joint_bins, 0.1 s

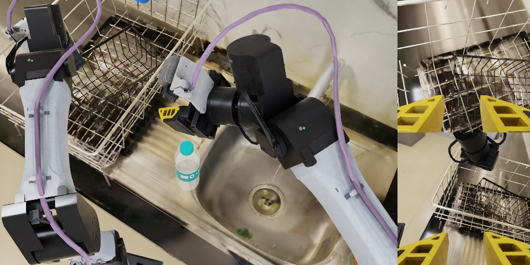R joints 47 90 106 -47 -31 -29, 230 135 404, 14 89 -43, 98 -6 20, 30. L joints 24 83 87 -51 -15 -29, 334 430 289, 49 51 -71, 82 -55 16, 31. Camera -85 10 922, 46 11 -88, 23 -97 0

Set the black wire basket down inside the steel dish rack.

128 128 128 128 128 128 85 128 128 128 128 128 128 84
